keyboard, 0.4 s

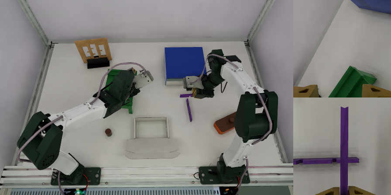R 209 847 499, -41 91 2, -5 -4 100, 5. L -54 769 546, 30 45 84, 50 68 -54, 33. Camera 954, -1 87 50, 100 1 0

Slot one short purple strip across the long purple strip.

R> f29 x5 L> a5 f2 w10 k10 q12 l6 x1
